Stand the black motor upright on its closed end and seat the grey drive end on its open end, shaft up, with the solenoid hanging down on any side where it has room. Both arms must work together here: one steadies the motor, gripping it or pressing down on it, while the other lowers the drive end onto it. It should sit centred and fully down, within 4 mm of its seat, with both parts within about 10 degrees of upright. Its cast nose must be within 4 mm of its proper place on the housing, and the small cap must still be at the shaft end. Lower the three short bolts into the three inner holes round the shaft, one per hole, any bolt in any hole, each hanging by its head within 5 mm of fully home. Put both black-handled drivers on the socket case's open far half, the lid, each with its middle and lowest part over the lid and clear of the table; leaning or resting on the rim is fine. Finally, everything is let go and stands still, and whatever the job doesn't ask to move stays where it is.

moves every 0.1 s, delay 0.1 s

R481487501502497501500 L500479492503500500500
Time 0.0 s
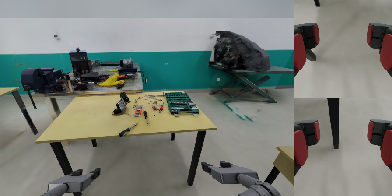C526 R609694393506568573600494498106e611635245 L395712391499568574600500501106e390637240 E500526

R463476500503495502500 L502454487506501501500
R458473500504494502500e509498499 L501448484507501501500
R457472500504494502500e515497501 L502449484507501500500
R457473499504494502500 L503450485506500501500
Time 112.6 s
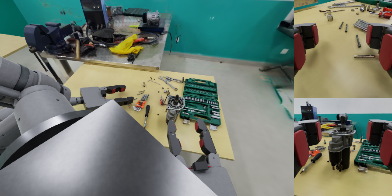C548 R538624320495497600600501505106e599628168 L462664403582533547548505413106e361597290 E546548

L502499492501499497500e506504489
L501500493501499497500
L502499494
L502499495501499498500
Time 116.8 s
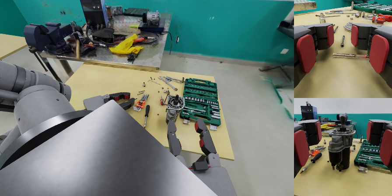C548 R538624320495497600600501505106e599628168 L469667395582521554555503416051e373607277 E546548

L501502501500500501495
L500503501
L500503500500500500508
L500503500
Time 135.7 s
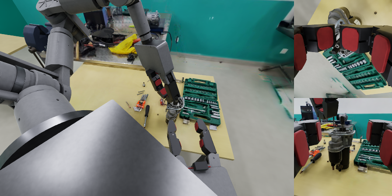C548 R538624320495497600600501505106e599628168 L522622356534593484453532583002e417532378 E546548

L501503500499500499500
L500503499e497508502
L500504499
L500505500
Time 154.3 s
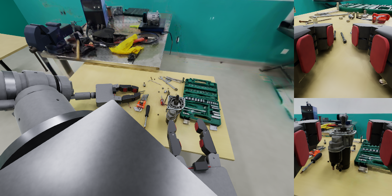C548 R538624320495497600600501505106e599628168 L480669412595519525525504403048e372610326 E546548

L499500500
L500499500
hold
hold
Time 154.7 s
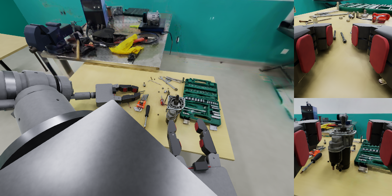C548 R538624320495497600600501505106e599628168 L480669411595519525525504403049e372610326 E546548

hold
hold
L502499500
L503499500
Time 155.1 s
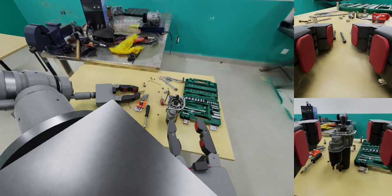C548 R538624320495497600600501505106e599628168 L480669411595519525525504403049e372610326 E546548

L503499500
L503498499
L501501500499500500460
L500504500499500499460
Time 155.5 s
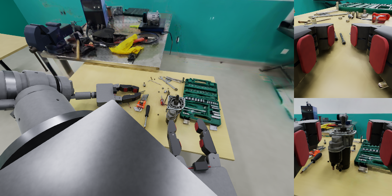C548 R538624320495497600600501505106e599628168 L481669411595520525525505403029e372610325 E546548

L501502500500500499496
hold
hold
L500501500
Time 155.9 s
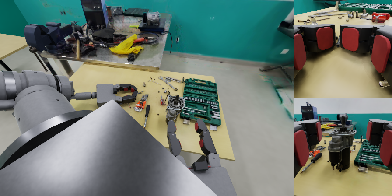C548 R538624320495497600600501505106e599628168 L481670411595519525525504403002e372610326 E546548

hold
hold
hold
hold
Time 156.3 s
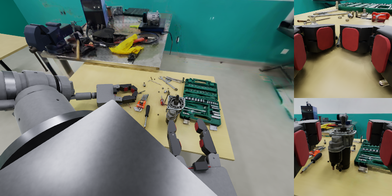C548 R538624320495497600600501505106e599628168 L481670411595519525524505403002e372610326 E546548

hold
L500490499
L500479498
L501472493499500504499
L502465490499500507499
L502461485498500508499
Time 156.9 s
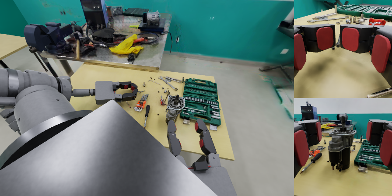C548 R538624320495497600600501505106e599628168 L482661409594523524524504403002e365603322 E546548

L502459484498499508499
L503457484498499509499
L504457482497500509499
L504459482498500509499
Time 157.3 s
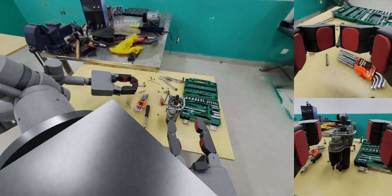C548 R538624320495497600600501505106e599628168 L483641402591535524525503403002e354582317 E546548

L503459482498500509499
L502477488499501505499
L501497495
hold
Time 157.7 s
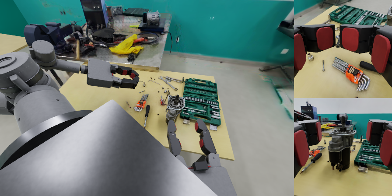C548 R538624320495497600600501505106e599628168 L485627397587543523524503403002e350564316 E546548

hold
B505500500
B510500500
B515500499
B519500500
B521500500
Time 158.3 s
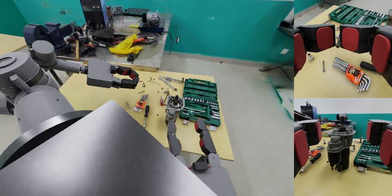C548 R545618324495497600600501505106e606623172 L492622401587543523524503403002e358559320 E546548

B521500500
B521500500
B521500500
B521500500
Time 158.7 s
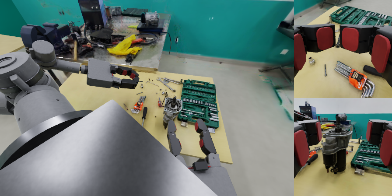C548 R541623321496497600600501504106e601627168 L489627398587543522523503403002e353563319 E546548

B521500500
B521500500
B516500500
B511500500
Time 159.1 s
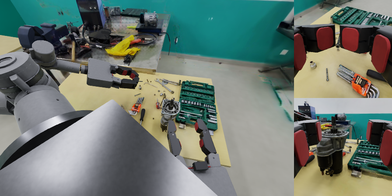C548 R541621316494497600600501506106e603625164 L488625393587543524525503403002e353561311 E546548

B506500499
hold
hold
hold
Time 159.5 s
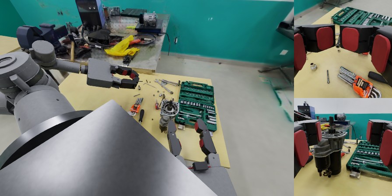C548 R544617322495497600600501506106e606622170 L491621398587543524525503403002e356558317 E546548

L501501499499500500499e500497502
L505503498496501500499e501498509
L510505495492502499499e503502519
L515507493489503499499e506504527
L520508490485504500499e510504536
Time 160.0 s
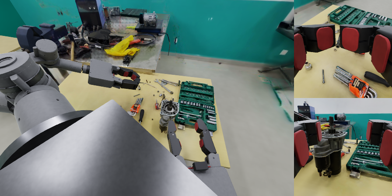C548 R544617322495497600600501506106e606622170 L493624397588545518523496403002e358558323 E546548

L524509487482505501499e514504543
L526509486481506502499e519502548
L527508485480506503499e525500552
L528507483478506506499e531497553
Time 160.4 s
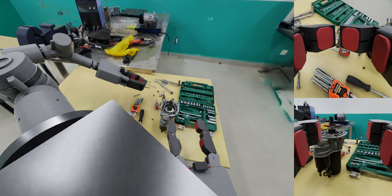C548 R544617322495497600600501506106e606622170 L503627392588548499516470406002e364559341 E546548

L528505481478506509499e538493554
L527502482479505511499e543489551
L525500482479504513499e549486548
L523496481481504515499e554482543
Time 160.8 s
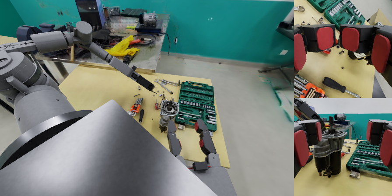C548 R544617322495497600600501506106e606622170 L515629385580556476516442420002e381555363 E546548

L520493485483503518499e558475538
L519488487486501519499e559473530
L517487487489499519499e558471522
L515485487491498520499e558470515
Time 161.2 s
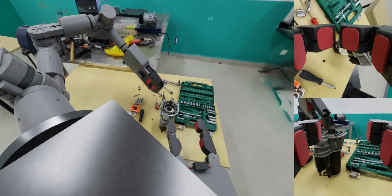C548 R544617322495497600600501505106e606622170 L523626379563566459532430436002e405545378 E546548

L512483489493497520499e557470508
L510483489495496519499e553471503
L510480490497496516499e546473497
L507483491498495515499e542476494
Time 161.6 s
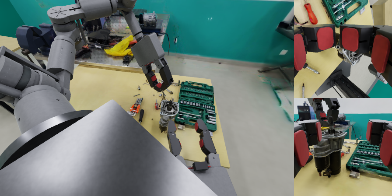C548 R544617322495497600600501505106e606622170 L529619374545577455554436445002e427533382 E546548

L506484492499495513499e534480493
L505487493500497510499e528484492
L503490495501498507499e519488494
L501494497501498504499e509493496
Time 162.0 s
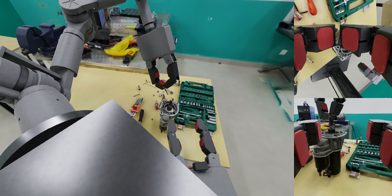C548 R544617322495497600600501505106e606622170 L531613371533583456568446450002e441526379 E546548

L501498499e502498499
hold
hold
hold
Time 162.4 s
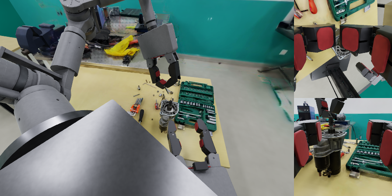C548 R544617322495497600600501505106e606622170 L531611371532584457570448450002e444524378 E546548

hold
L500500499500499501499e503500499
L502502497500497505499e513497496
L504504495500494511499e527493491
L506504491501490515499e538490486
L507504488503488518499e542488481
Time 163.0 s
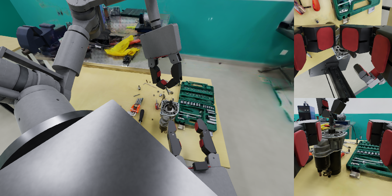C548 R544617322495497600600501505106e606622170 L533612370526588459578456456002e451522376 E546548

L507505487505487519499e547489475
L508502487507486519499e547490471
L507501487508485517499e544492469
L507501487509486515499e537493469
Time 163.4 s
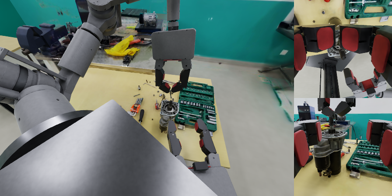C548 R544617322495497600600501505106e606622170 L536614364508595469594483472002e470518365 E546548

L507499488509488512499e531496471
L505500490507490508499e522497477
L502500494504494504499e511498487
L501499498502498502499e505500495
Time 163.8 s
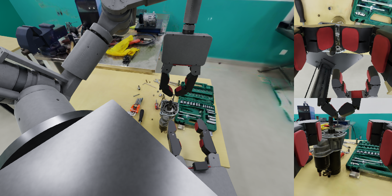C548 R544617322495497600600501505106e606622170 L538614360497598480599501487002e482516355 E546548

hold
hold
hold
hold
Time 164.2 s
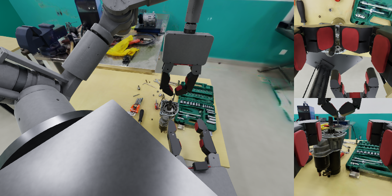C548 R544617322495497600600501505106e606622170 L539614360496598482599502489002e484516354 E546548

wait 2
L500502500
L500504500499500500499
L500504500
L500503500
L500503501499500500499
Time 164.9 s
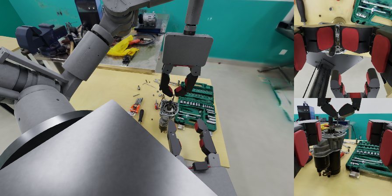C548 R544617322495497600600501505106e606622170 L538615360496598481599502489002e484517354 E546548

L500503501e506509499
L499504500499500501499
L499503500e508508497
L500503501
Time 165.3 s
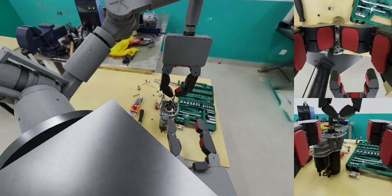C548 R544617322495497600600501505106e606622170 L539616360496598479599502489002e485520354 E546548

L500504501499500501499
L500504501e508509496
L499504500e503504500
L499503500
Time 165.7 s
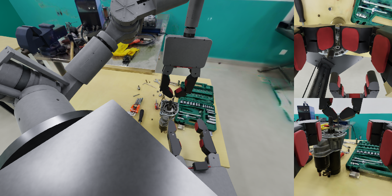C548 R544617322495497600600501505106e606622170 L539618361495597478599503489002e488523353 E546548

L500503500
L500503500
L500503500
L500503500e501503500
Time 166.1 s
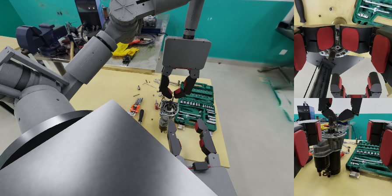C548 R544617322495497600600501505106e606622170 L538619361494597478599503488002e487523354 E546548

L500503500
L500503501e502503500
L500504501
L500503500
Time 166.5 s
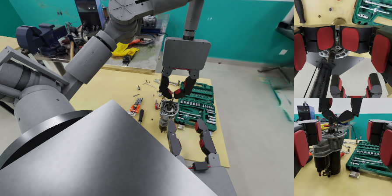C548 R544617322495497600600501505106e606622170 L538620361494597478599503488002e486523355 E546548

L500503500
L500503500
L500503500
L500503500
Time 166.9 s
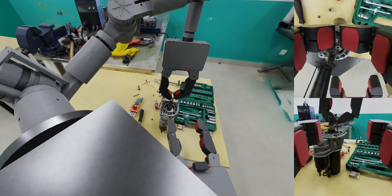C548 R544617322495497600600501505106e606622170 L538622361494597478599503488002e486523355 E546548

L500503500
L500503500
L500503501
L500503500
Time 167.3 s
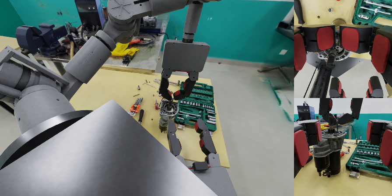C548 R544617322495497600600501505106e606622170 L538623361494597478599503488002e485523356 E546548

L500503500
L500503501
L500503500
L500503500
